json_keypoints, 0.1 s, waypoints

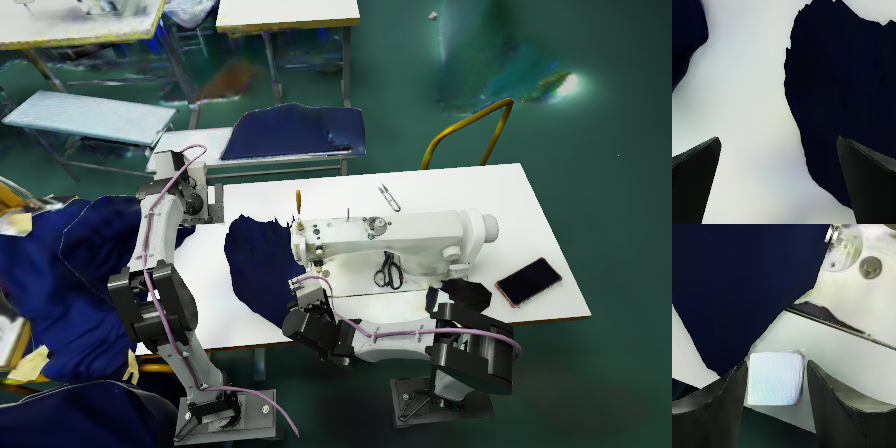R 206 56 71, 76 32 -57, 36 -93 -4, 44. L 444 310 160, 48 0 -88, 0 -100 1, 87. Camera -97 -8 949, 54 -3 -84, -8 -100 -2
{"right": {"points": [115.5, 17.2, 139.2, 194.5, 85.4, 71.9, 217.8, 25.8, 69.4]}, "left": {"points": [386.4, 311.0, 265.1, 443.7, 257.1, 159.9, 443.7, 363.7, 159.3]}}

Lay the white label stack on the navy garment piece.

{"right": {"points": [135.7, 39.4, 138.0, 207.2, 107.9, 65.3, 232.7, 61.0, 65.6]}, "left": {"points": [386.8, 310.3, 264.4, 443.8, 256.2, 159.1, 444.2, 363.0, 158.6]}}
